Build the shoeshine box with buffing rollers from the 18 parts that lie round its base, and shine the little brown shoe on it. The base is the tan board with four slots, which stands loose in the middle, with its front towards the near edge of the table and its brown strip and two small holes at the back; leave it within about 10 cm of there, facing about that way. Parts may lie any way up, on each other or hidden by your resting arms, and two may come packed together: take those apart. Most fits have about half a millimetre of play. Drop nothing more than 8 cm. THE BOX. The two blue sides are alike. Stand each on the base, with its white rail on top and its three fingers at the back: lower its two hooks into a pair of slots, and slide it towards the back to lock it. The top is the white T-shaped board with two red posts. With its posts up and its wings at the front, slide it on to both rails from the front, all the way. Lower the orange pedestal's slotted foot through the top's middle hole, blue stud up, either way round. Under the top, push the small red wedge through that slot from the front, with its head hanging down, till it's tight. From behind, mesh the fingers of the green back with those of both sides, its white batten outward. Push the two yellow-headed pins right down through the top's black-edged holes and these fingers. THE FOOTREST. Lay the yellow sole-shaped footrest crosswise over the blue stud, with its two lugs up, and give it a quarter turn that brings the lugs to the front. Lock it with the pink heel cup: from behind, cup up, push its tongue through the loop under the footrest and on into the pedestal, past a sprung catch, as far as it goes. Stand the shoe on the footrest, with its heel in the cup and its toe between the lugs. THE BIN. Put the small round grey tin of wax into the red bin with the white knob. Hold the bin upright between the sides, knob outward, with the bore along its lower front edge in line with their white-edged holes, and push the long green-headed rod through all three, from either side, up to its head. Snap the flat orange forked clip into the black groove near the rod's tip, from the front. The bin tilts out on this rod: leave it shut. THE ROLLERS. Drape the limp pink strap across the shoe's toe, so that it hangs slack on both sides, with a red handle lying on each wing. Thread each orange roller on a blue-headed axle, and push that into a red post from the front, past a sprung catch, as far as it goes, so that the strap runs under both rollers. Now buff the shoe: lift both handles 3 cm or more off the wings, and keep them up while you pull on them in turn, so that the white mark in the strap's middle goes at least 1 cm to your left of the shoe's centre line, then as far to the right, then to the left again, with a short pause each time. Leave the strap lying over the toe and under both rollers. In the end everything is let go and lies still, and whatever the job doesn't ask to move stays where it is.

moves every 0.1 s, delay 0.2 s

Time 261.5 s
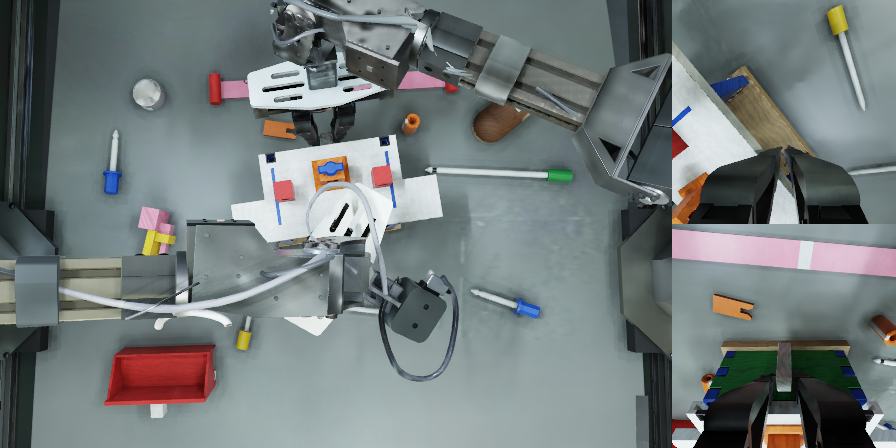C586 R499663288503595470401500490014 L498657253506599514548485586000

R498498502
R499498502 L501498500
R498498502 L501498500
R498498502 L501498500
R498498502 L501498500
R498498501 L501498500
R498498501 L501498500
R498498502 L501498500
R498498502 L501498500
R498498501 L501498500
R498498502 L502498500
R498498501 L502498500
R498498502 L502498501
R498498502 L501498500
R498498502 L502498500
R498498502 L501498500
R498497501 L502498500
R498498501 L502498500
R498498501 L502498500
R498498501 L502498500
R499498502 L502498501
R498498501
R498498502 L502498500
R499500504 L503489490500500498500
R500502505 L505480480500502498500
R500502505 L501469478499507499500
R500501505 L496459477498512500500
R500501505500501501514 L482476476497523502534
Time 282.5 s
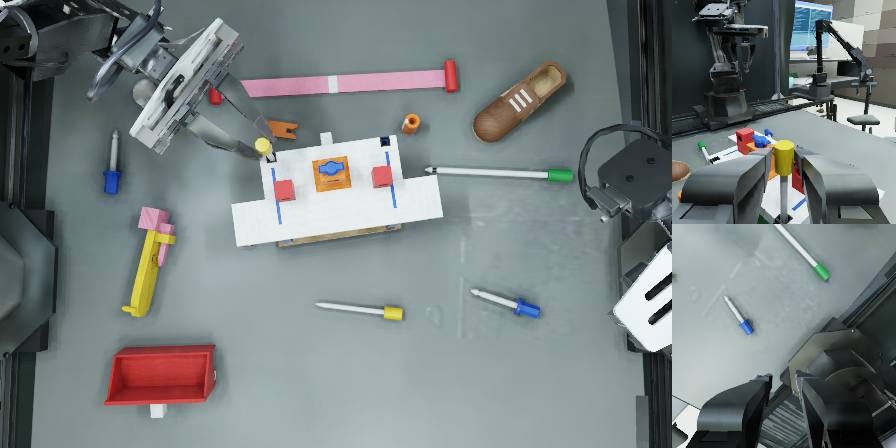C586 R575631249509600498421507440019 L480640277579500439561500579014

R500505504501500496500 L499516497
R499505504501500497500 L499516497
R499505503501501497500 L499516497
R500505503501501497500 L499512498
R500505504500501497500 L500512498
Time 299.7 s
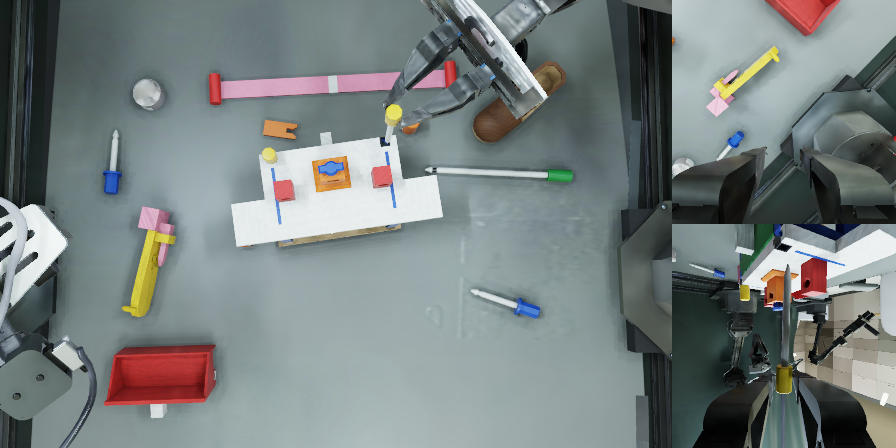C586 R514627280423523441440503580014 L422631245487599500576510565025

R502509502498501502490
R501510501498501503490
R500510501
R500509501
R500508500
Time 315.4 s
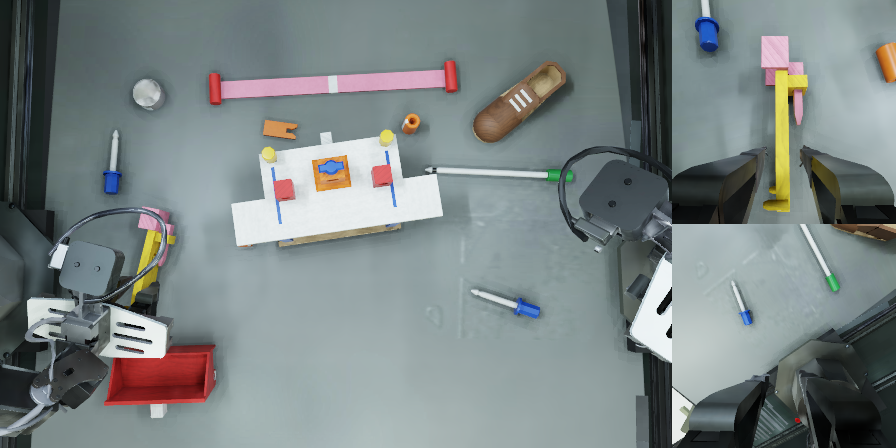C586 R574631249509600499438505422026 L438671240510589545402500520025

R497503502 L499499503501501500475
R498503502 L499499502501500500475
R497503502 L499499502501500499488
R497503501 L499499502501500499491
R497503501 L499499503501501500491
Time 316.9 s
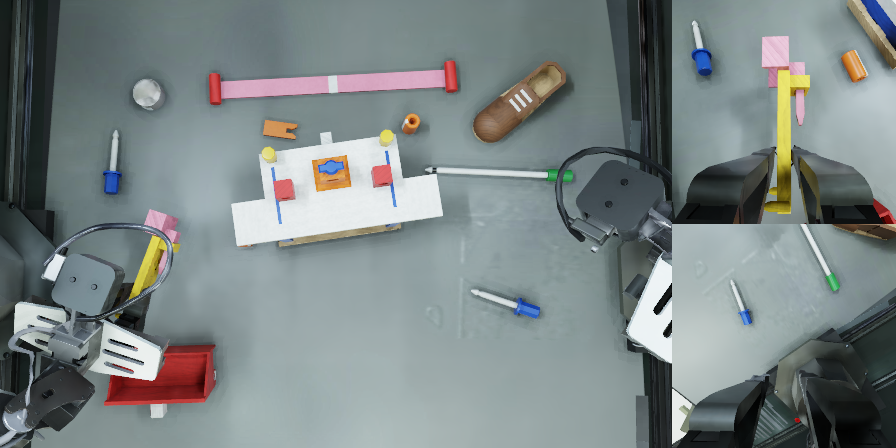C586 R574632249511599498438505421032 L441661237517587547407498537010

R447511491482499494500 L542489470518541499491
R440512490479497497500 L548490471520540500491
R438512489478496500500 L551492472522538501491
R437512488478496503500 L557494477524536501491
R437511488478496505500 L561495481526534502491
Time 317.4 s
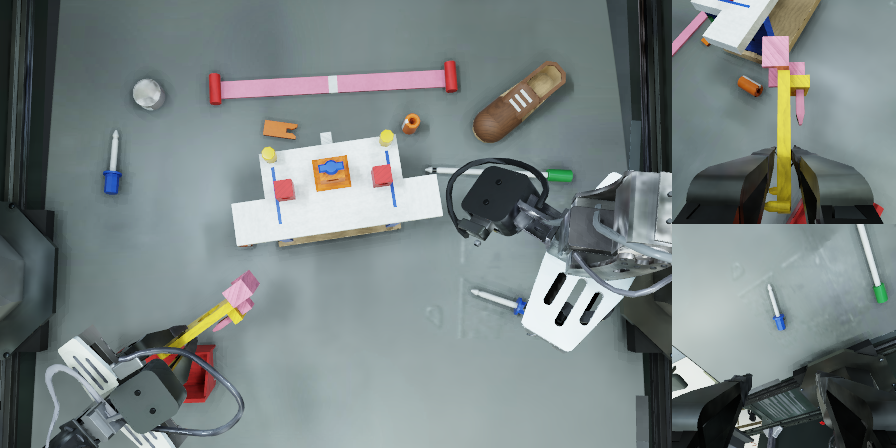C586 R555637245521595475441492419057 L458657225544576548445480581010

R436510488479496508500 L560496484526531502491
R436509489479496509500 L559496486526528501491
R436509489480496512500 L549495490521522500491
R436508489480497514500 L538494492516517500491
R435506489481497516500 L523493495508510499491
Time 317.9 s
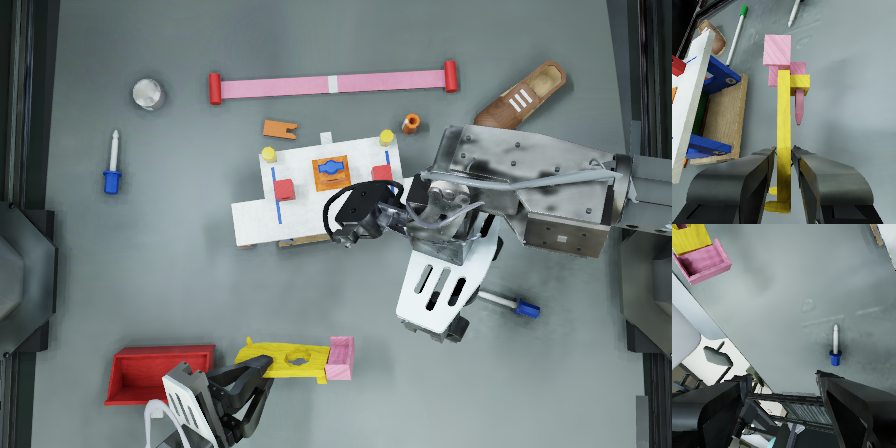C586 R526644237517582445451459423057 L483659216565559548493442581010

R436506490481497517500 L512492498503504498491
R440506486483497517500 L505492499
R444506483485497517500 L503492497
R464508480490498512500 L502493498
R482511477494499507500 L502492498
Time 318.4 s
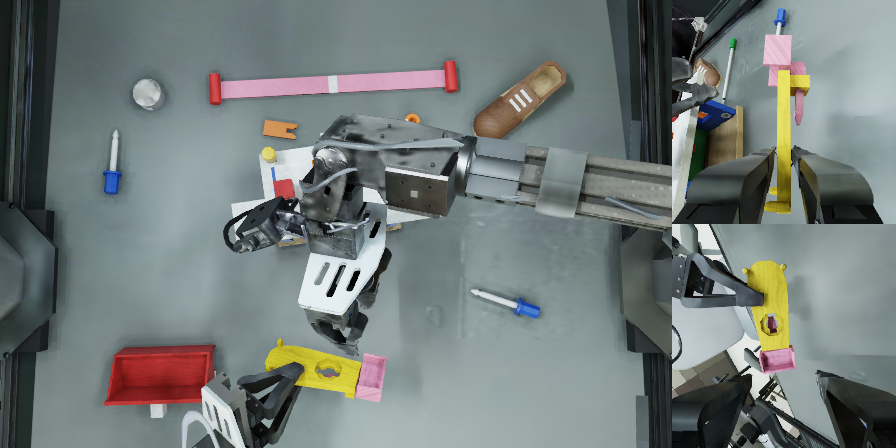C586 R502650231506568427465433435057 L488659215568557546500437578010

R492505484497500504500 L502491498
R496500491499500503500 L502491498
R498496498 L502492497
R499495498500499502500 L502491498
R500495499 L502492498
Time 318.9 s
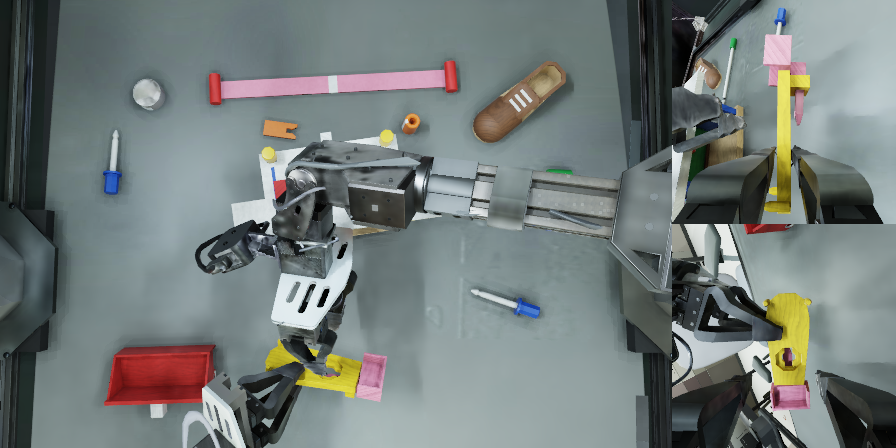C586 R495654225502564423470427439057 L488659215568557547500437577010

R500495499 L502492497
R499494499 L502492497
R499495499 L502491499
R499494498 L502491497
R499494498 L501492498
R499495499 L502492497
R499495499 L501493498
R499494498 L502493498
R499494498 L502493498
R499494498 L501492498
R499495499 L501492499
R499494499 L501493498
R499494499 L501493498
R499495499 L502493498
R499495499 L501493498
R498494499 L502493498
R499494499 L501493498
R499495499 L501493499
R499495499 L501493499
R499494499 L502493498
R499494499 L501493498
R499495499 L501493498
R499494498 L501493498
R499495499 L501493498
R499501492500500503500 L501493498
R499507486501501504500 L501493498
R500515481 L501493498
R500518480500501502500 L501493498
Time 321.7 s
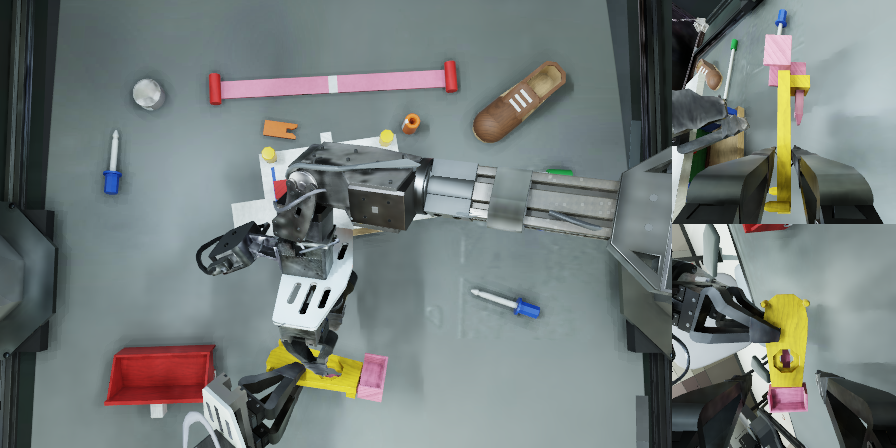C586 R495657224502564423471427438057 L488659215568556547500437577010

R500515481 L501493498
R500514483 L501493498
R500508489 L501493498
R500503493 L501494499
R499496499 L501494499
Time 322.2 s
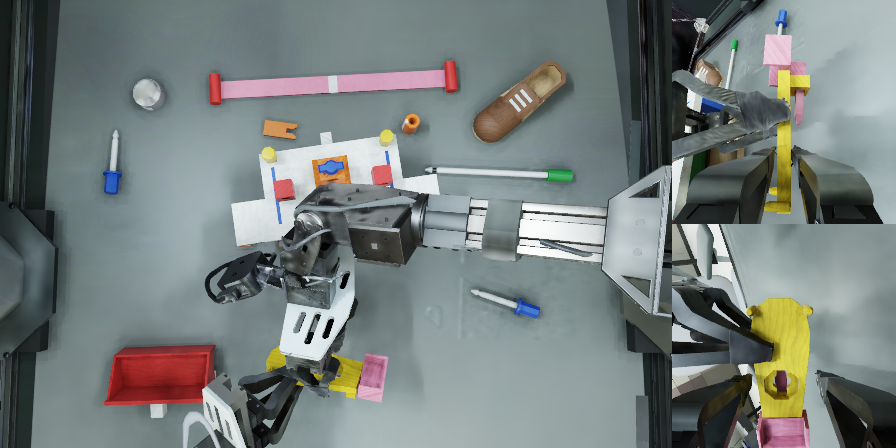C586 R495663217500565424471427438057 L488659215568556547500436577010

R498493501 L501494499
R498494501500500501460 L501494499
R498494501500500501460 L501494499
R497494501500500502460 L501494499
R498495502500500502460 L500495499
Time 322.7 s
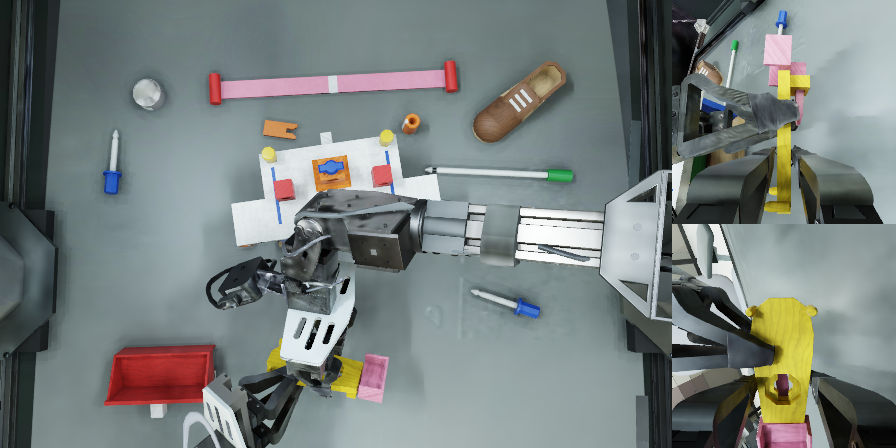C586 R495664216500564424471427438043 L488659215568556547500436577010

R498495502500500501460 L500495498
R498495502500500501460 L500495499
R497495502 L500495499
R498495502 L500495499
R498495502 L500495499
R498496502 L501495499
R498496503 L500496499
R497496503 L500497500
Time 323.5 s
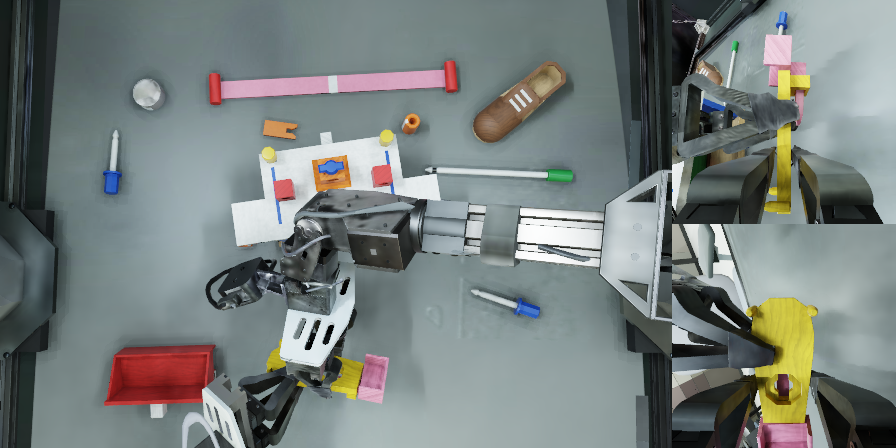C586 R495663215501564423471426439043 L488659215569556546499437577010

R497496503 L501497499
R498497503 L500497500
R498497503 L500497500
R497497503 L500497500
R498493503501500502490 L501498500
R498489502501500503490 L502498500
R498490502501500503490 L502498500
R498491502501500503490 L501499501
R498494502 L501499501500500500514
R499497501500500501490 L501499501500500500513
R499498502 L501499501500500500510
R499496501 L500502501
R499496501 L491496495
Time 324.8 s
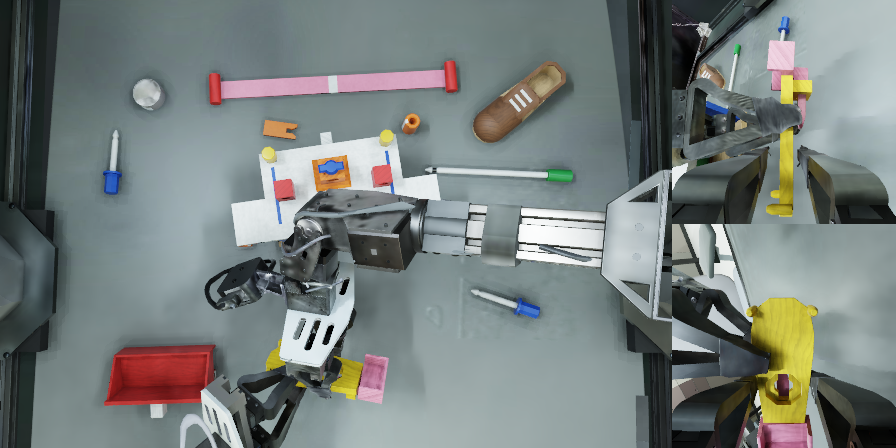C586 R495663215500564423472426438043 L489657215569555546499437577021

R499496501 L480489489
R499497501 L469480484499502501500
R499496501 L462477485498504501500
R499494501503496504490 L456471491495506499540
R498493500506491507490 L453467495493508497540
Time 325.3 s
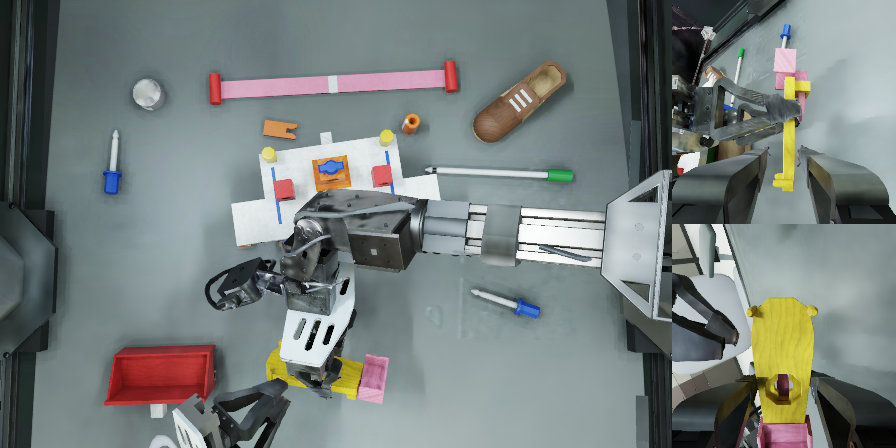C586 R495663215500564423472426438043 L482650210571555544499438579021

R496487501512483513490 L452465497491510496528
R495482503516477517490 L452465496489512495509
R495482505520472519490 L453465499486510496500
R494481508522469520490 L453466502483508498500
R494479508524468518490 L466475516482492505500
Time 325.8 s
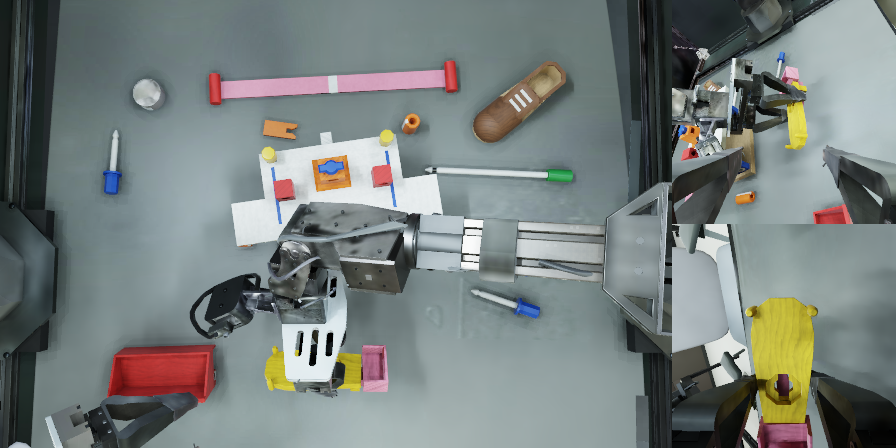C586 R494662217507575434496434425043 L463631207581553525505452588062

R494479509525468517490 L478485528481478513500
R495484510525467514490 L492499535485468520500
R495487511526467511490 L501505535488465522500
R494486512527468509490 L506512532491464523500
R494486512528469507490 L508515530491465524500
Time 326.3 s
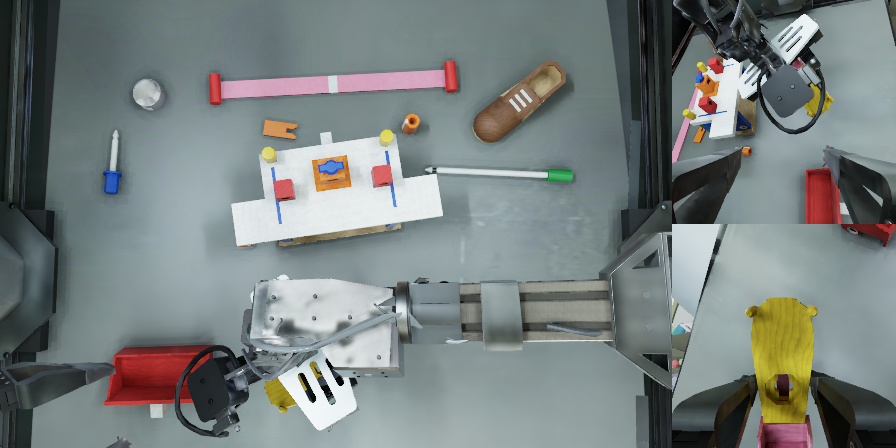C586 R492658220514595471549468419043 L451620217569568526486478597063

R495487510526473505490 L509515530489465524500
R495488510523477503490 L510514530488465523500
R494489509517484503490 L510515529486465522500
R495490508513489502490 L510516529484466522500
R495491505507495502490 L511515529481467521500
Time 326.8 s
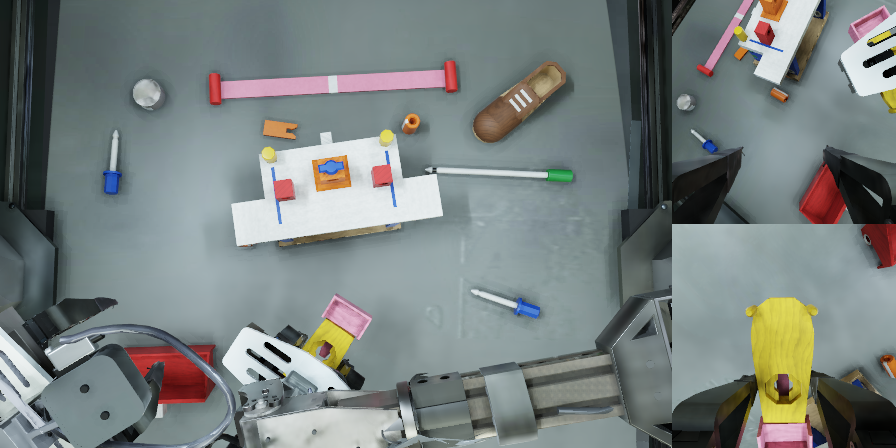C586 R491654223511598515583499444043 L453624233519591538438481576063

R497494503504498502490 L512514529479468521500
R497495502501500502490 L516513528476469520500
R497497502 L521513527474470519500
R498497502 L535512521471476515500
R498497502 L548512516469481512500
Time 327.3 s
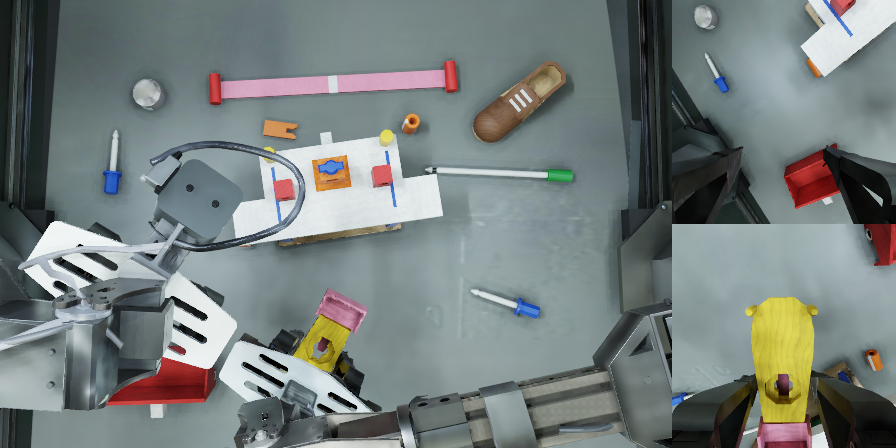C586 R491654225510597521585502448043 L459627246478597507413478544063

R498496501 L559509500476492504500
R499496501 L564506488484501497500
R499496502 L566503477490507491500
R499496501 L566503473493509489500
R499496502 L563506474494509488500
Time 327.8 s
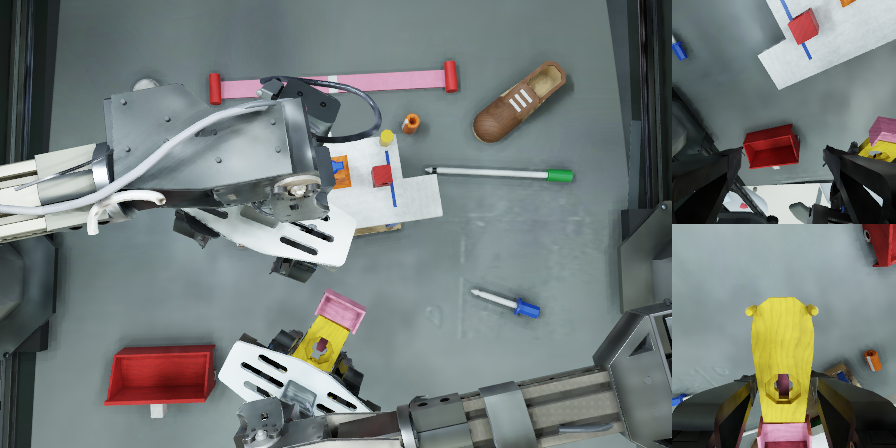C586 R490654224510597521585503448043 L479628248473593476409483537063

R499496502 L560509476494508487500
R499496502 L539514481495505490500
R499497502 L519519486497503493500
R499496502 L508514493498502496500
R499496501 L503508495498501498500
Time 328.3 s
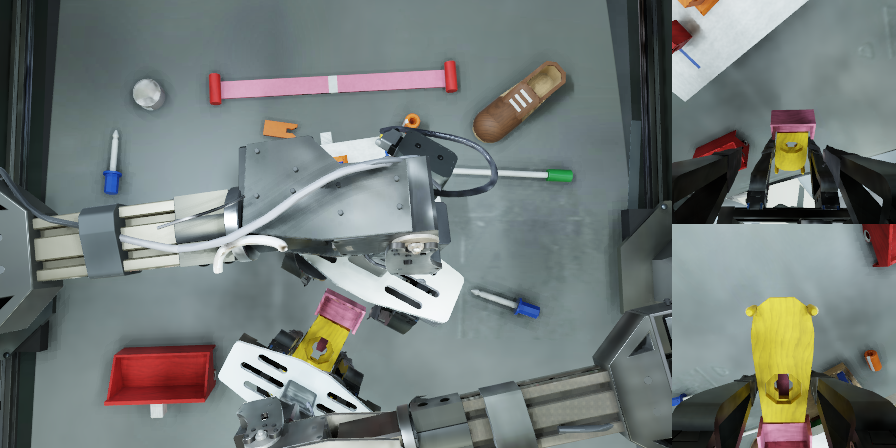C586 R490654224510597521585503448043 L501631238486595473411500546063

R499496502 L501504498498501500500
R499497502 L500506499498501501500
R499496501 L500506500
R499496501 L501505499
R499496502 L501505499
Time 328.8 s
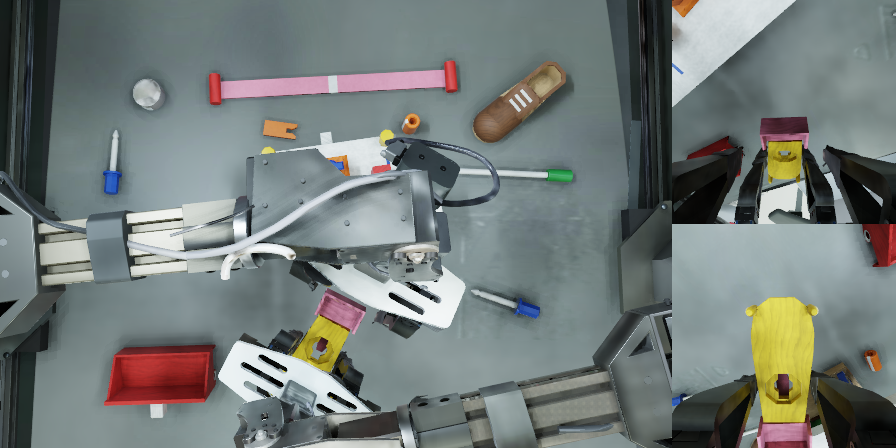C586 R490654224510597521585503448043 L502634237486595473412501547063

R499497502 L502505499
R499497502 L502505498
R499496501 L502505499
R499496501 L502504499
R499496502 L502504498
R499497502 L502505499
R499496501 L502505499
R499496502 L502505499
R499496501 L502505499
R499496502 L502505499
R499497502 L502505499
R499497501 L502505499
R499496501 L502505499
R499497501 L502504499
R499496502 L502505499
R499496502 L502505499
R499496502 L502505499
R499496501 L502505499
R499496502 L502505499
R499496502 L502505499
R499497501 L502505499
R499496502 L502504499
R499496501 L504516499497500500500
R499497501 L505529498495500501500
R499496501 L503530494495501501500
R499496501 L501522492496501500500
R499497501 L499521491497500500500
R500497501 L499520491
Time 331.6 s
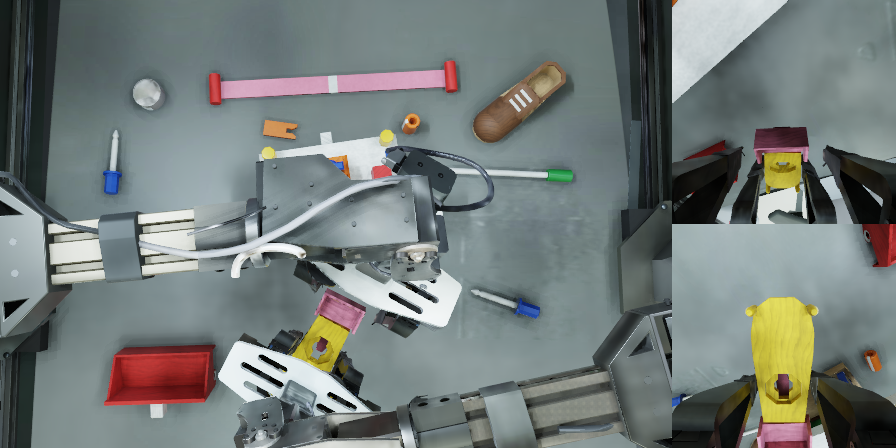C586 R490654224510597521585503448043 L503641236485594470412501547063

R499496502 L500512493
R499497501 L500503495
R499497501 L500499498
R500497500 L499499499498501500500
R500497500
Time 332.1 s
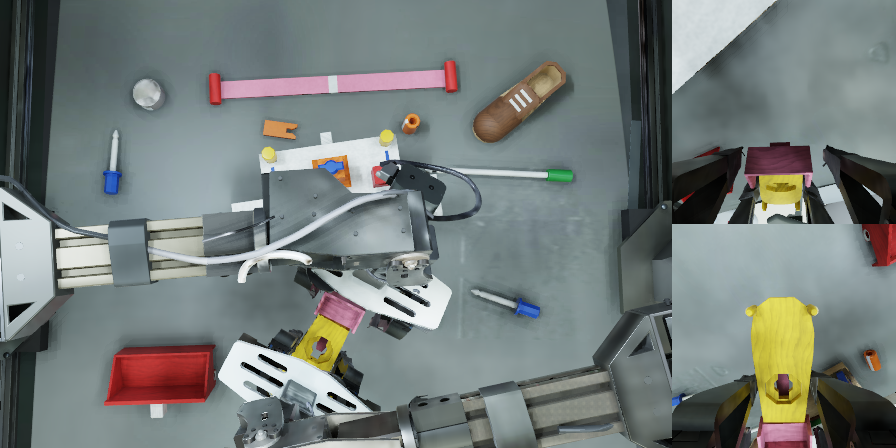C586 R490654225510597522585503448043 L502647234484594470412500547063

R500497501
R499497501 L502499499
R499497501 L503499499
R499497500 L502499499
R499497500 L502499499
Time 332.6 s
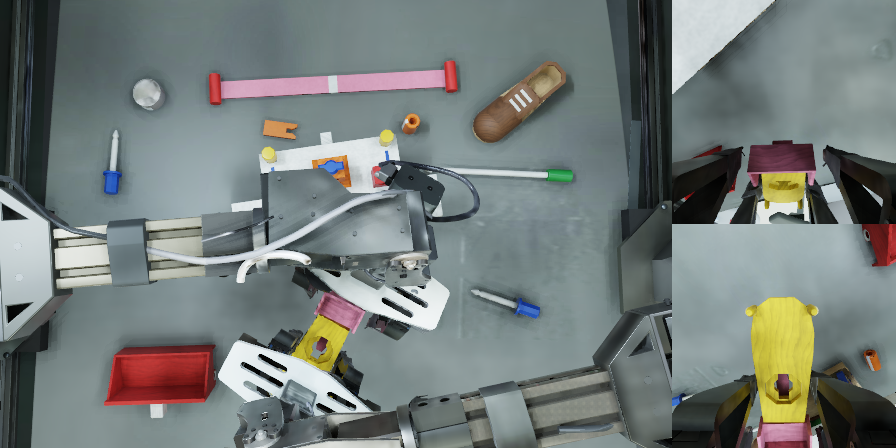C586 R490654225510597522585503448043 L501647234483594470412499547063

R499497500 L502499500
R500497500 L502499500
R500497500 L503499499
R499497500 L503499499
R500497500 L502499500
R499497500
R499497500
R499497501
R499497500
R499497500
R500497500 L501501501
R500497500
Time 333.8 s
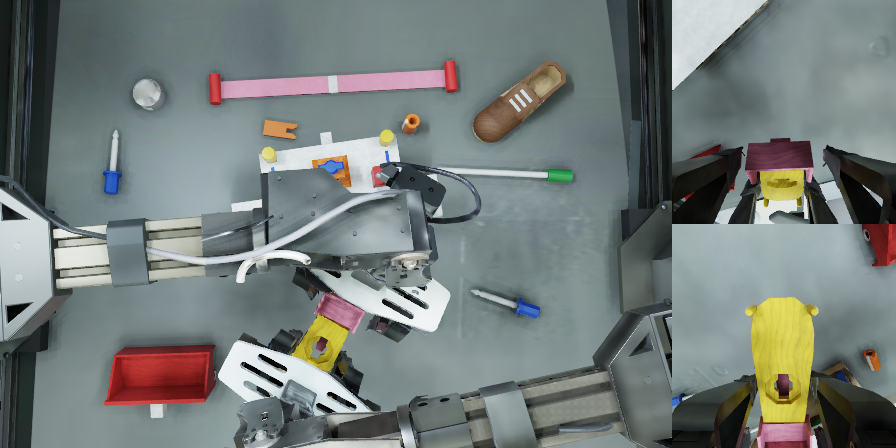C586 R490654225510597522585503448043 L501646234484594469412501548063

R500498500
hold
R500498501 L500500502
R500498500
hold
R500498500
hold
R500498500 L500500501500500500460
R500498500 L500500501500500500460
L501501501500499500460
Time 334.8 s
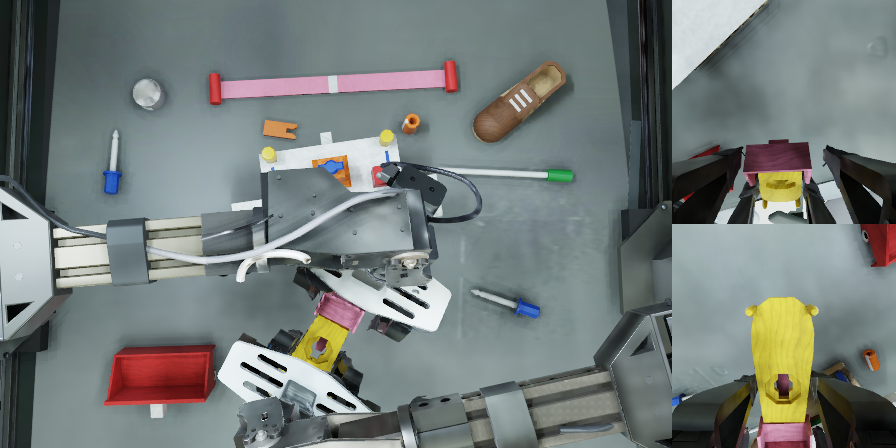C586 R490653225509597522585503448043 L502646234484594469412501548056

L501501500500500500460
L501500500500500500460
L501501500500500500460
hold
hold
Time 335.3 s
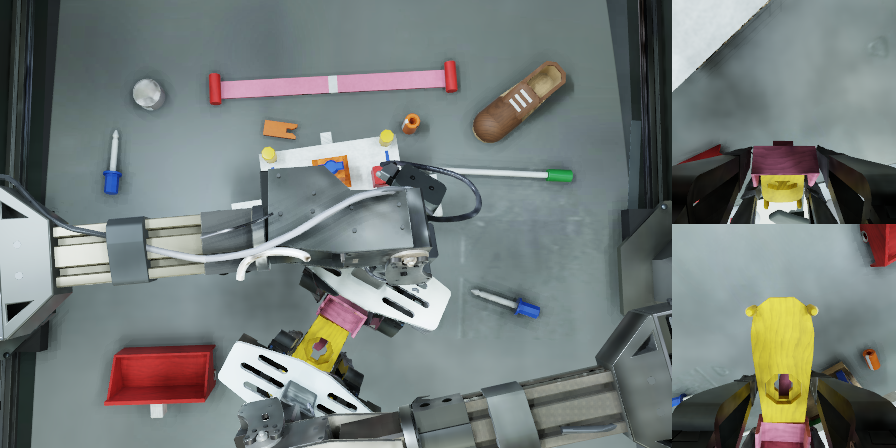C586 R490653224509597521585503448043 L501646234484594469412501548048

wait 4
L500499502501498500490
L498498504
L497497505501497500490
L499498507501497500490
L501499509501497500490
L502501510
L503499512
L504499513
L505499513
L505499515
R499501498 L506498516
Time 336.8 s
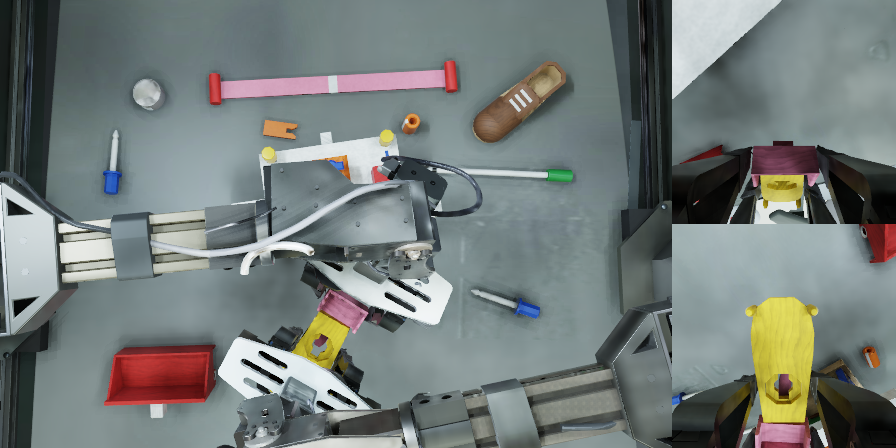C586 R490653226510597522585503447043 L502646235483593469412500548048

R499501497 L506498516501497499490
R499501496 L507496518501497499490
R498501495 L500500500500500500490
R498500494 L500500500
R498500495 L500499502
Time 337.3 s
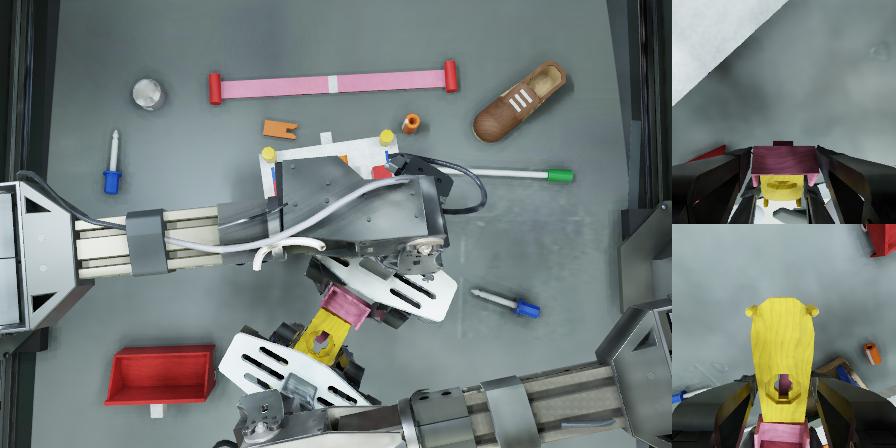C586 R491653227510597522584503446043 L502646236481593468413499549048

R498501495 L500499502
R498501495 L501499503
R498500495 L499498505
R498501496 L497496505500497498490
R498501495 L497496505500496497490
R499500495 L496496505499496497490
R499500496 L497496506499495497490
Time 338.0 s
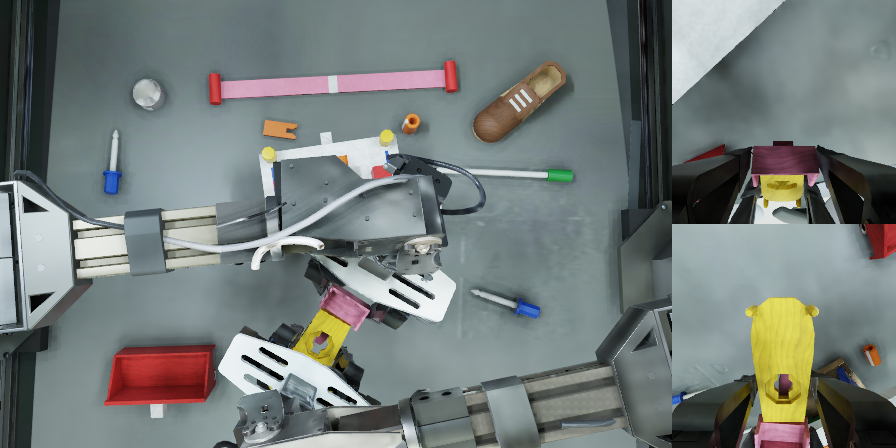C586 R490653226510597522585503447043 L502646236481593468413500549048

R499500496 L496496505499496497490
R500501496 L497496505500497498490
R500501496 L498496505
R500501495 L498496505
R500500496 L498496504
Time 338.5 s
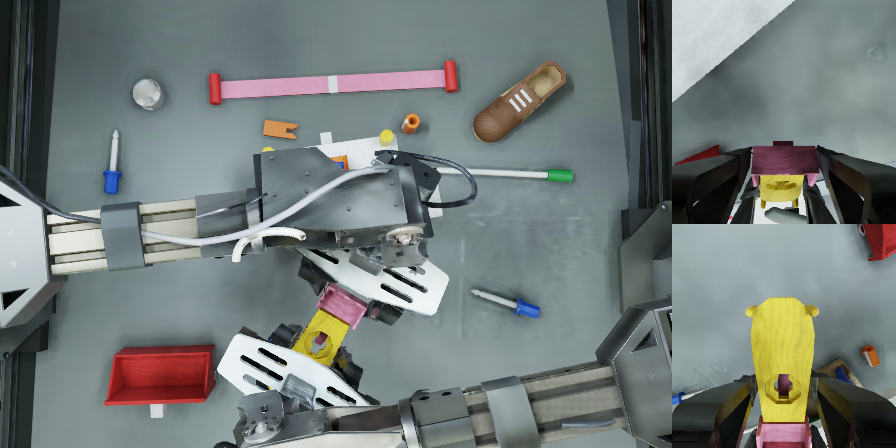C586 R490653226509597522585504447043 L502646236486593466411503545048

R500500496 L497497505
R500501496 L498496504
R500501496 L498497504
R500500496 L498496503
R500500496 L498497503
R500500496 L498497503
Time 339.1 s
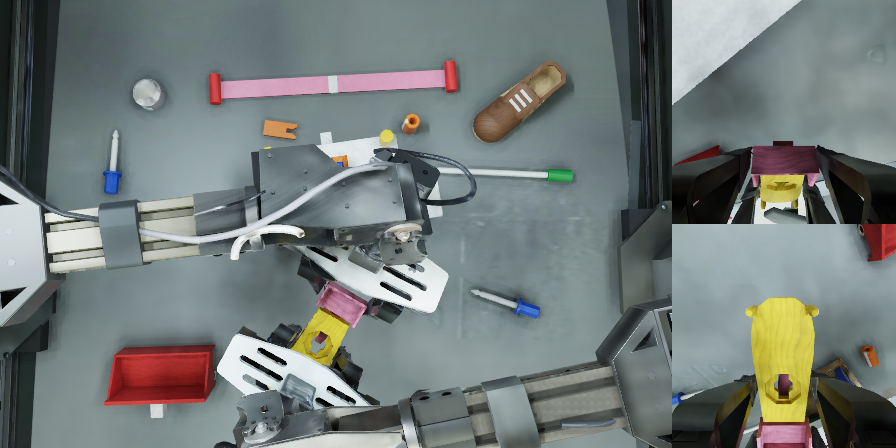C586 R490653226509597522585504447043 L502646236486593465411503545048

R500500496 L498496503
R500500496 L498497503
R500500497 L498496503
R500500497 L498496503
R500500497 L498497503
R500500497 L498497503
R500500497 L498496503
R500500497 L498496503
R500501497 L498497503
R500501498 L498498503
R501502498 L498499502
R502503498 L498499503
R502503498 L499499503
R501502498 L498500503
R502502498 L499499503
R502503498 L499500504
R502503498 L500499505
R502502498 L502498508
R502502498 L503498509
R502503498 L504497512
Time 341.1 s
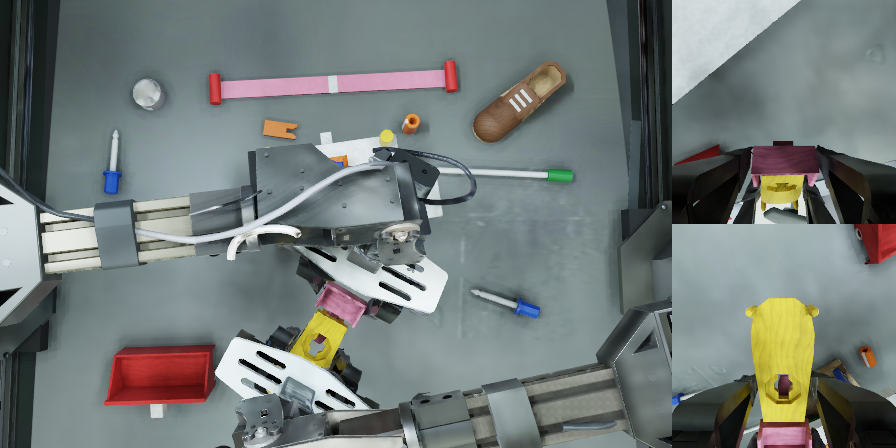C586 R489652226508597522585505448043 L501645236486593466411504545047

R502504497 L506499513
R502504497 L506499513
R502504497 L506498514
R502505497 L507498515
R502505496 L506499514
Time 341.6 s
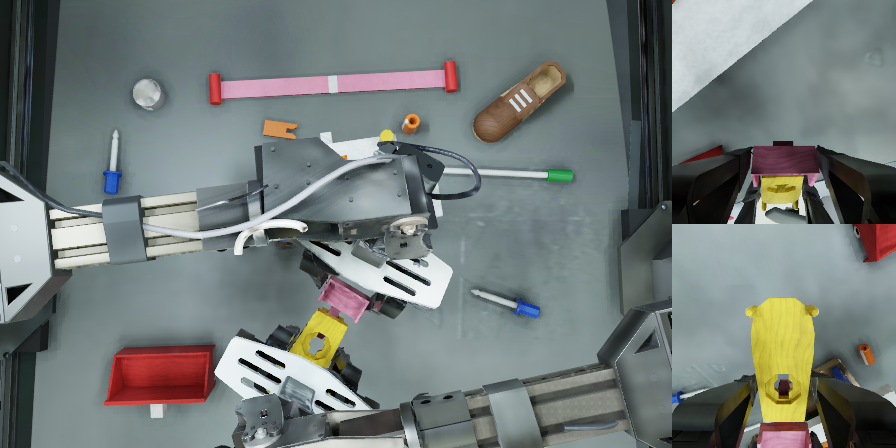C586 R490652226508597522585505448043 L502644238486593466411503545047

R502505496 L506499514
R502505496 L506498515
R502505497 L506499515
R502505497 L506499516
R502505496 L507498516
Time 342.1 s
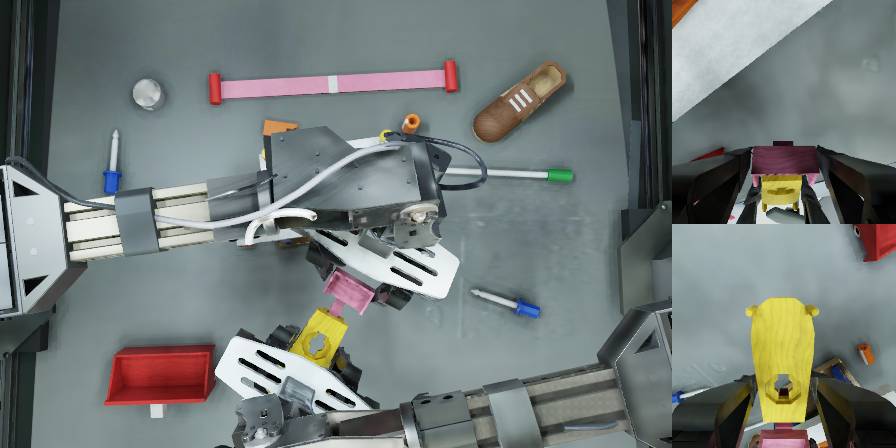C586 R490652226508597523585505448043 L503644240485593466411502546047

R502505497 L506498516
R502504500 L505501511
R502504504 L505503504
R501504507 L505503499
R502505507 L503504496
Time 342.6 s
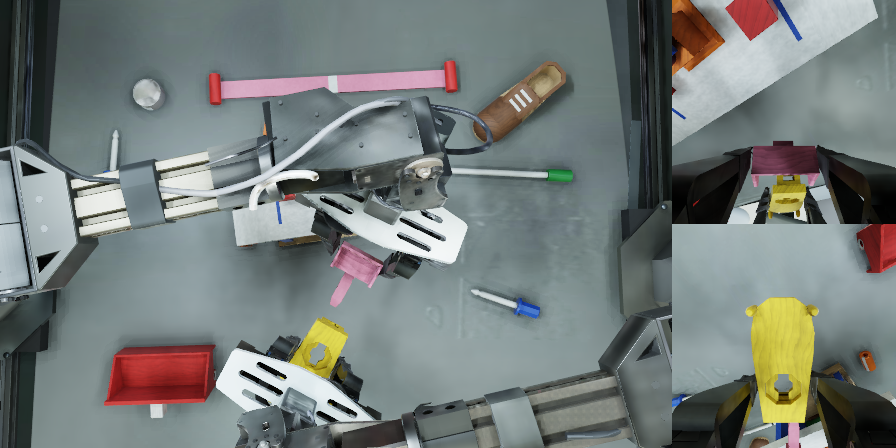C586 R490652223508597521586504449043 L506642247488593466410504542048

R502504507 L502504496
R502504506 L502504495
R502504507 L501505496
R501504507 L501505496
R502504507 L501504496
R501504507 L501505496
R502505507 L501505495
R501504507 L501505496
R502504507 L501505496
R501504507 L501505495
R501504508 L501503495
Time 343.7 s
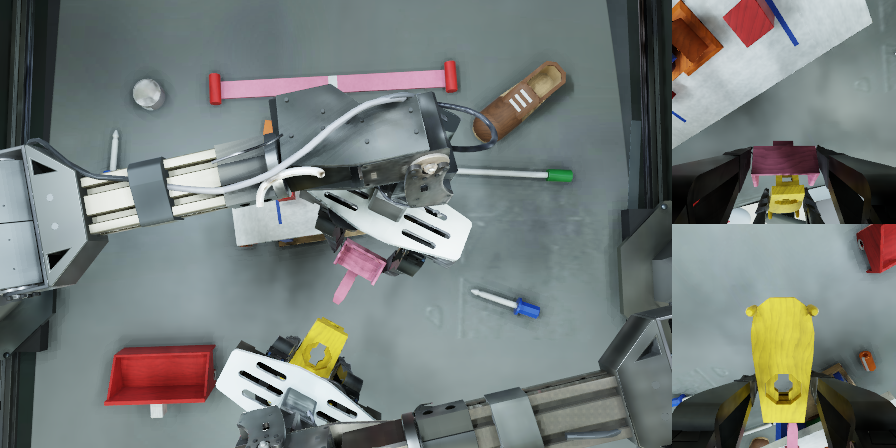C586 R490652223508597521586504449043 L506642248488593466410503543048

R501505507 L501501497
R501504507 L501500496
R501504507 L501501497
R501504507 L501501497
R502504508500502498490 L501501497
R502504507 L501501497
R501504508 L501501497
R501504507 L501500497
R501504508 L501501497
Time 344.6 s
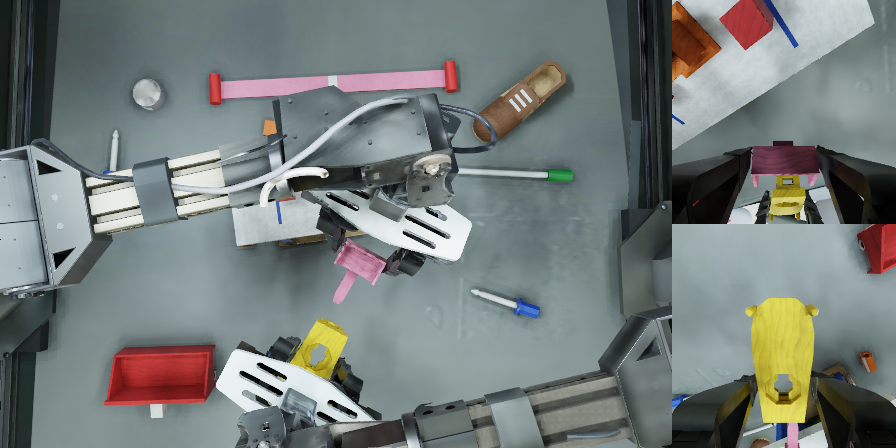C586 R490652223508597521586504449043 L506643248487593466410503543048

R501504508 L501501497
R501505508 L501501497
R501504507 L501501497
R501504507 L500501497
R501508513501503497490 L494495506498498500490
R502512518501504496490 L486488514497495500490
R502512516501504497490 L473480529496491500490
R501508513501503498490 L465472542496487499490
R501504507501502499490 L459474548495485500490
R501501504500501499490 L457478548495484500490
R501489509500503502490 L457485547494482500490
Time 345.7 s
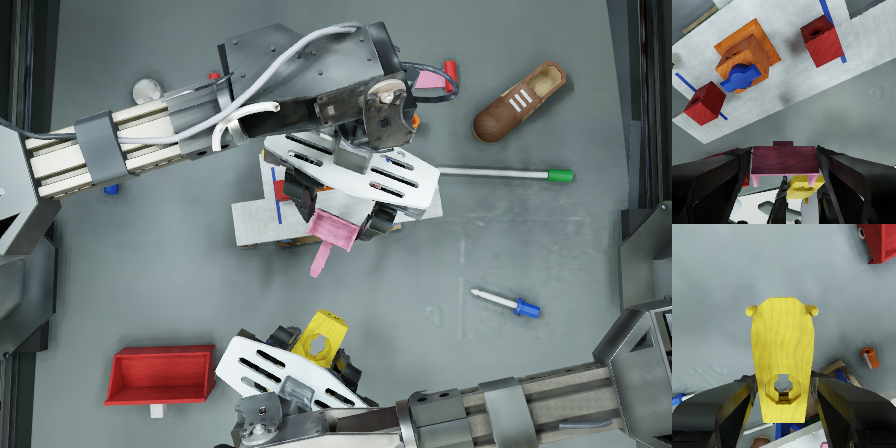C586 R490653225509597521585503447043 L498638259490591461406504533048

R502477515499506505490 L457489546494481500490
R504466533497515509490 L457494547493480500490
R506463547495522509490 L457496547494480499490
R506471563495529508490 L459500545494480499490
R508480569495533505490 L461501542495481499490
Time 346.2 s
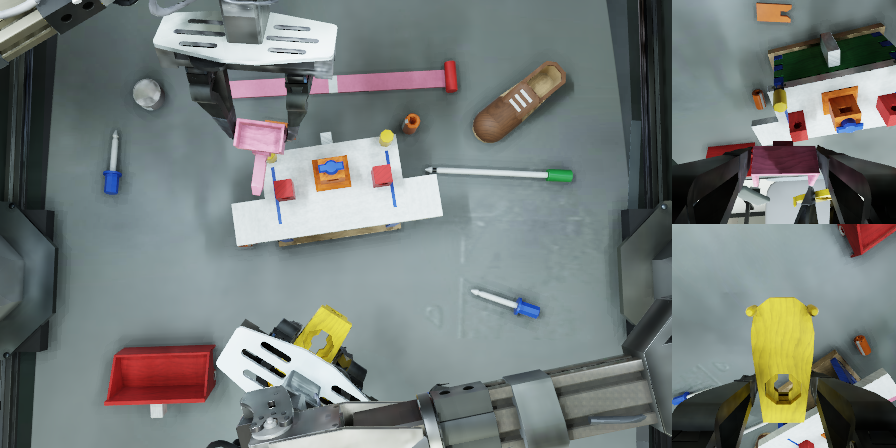C586 R490643232504598517578508437042 L477633284504587451400505501048

R507485570495534505490 L469503532495485499490
R507487569494534505490 L476503524496489499490
R508493569494534504490 L488501509497494500490
R508498570494534503490 L496500501
R507508557495528501490 L501499496500501500490
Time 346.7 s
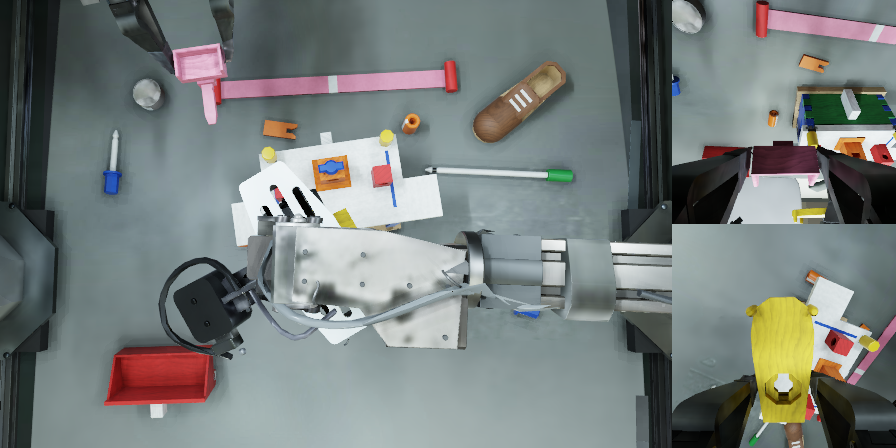C586 R492637258502600509542507410042 L465634299515584449402505479048

R507519544496521499490 L502499495
R505529524497512498490 L503499495
R503534512499505498490 L502499495
R503526506499503498490 L503499495
R504517504499502498490 L503499495
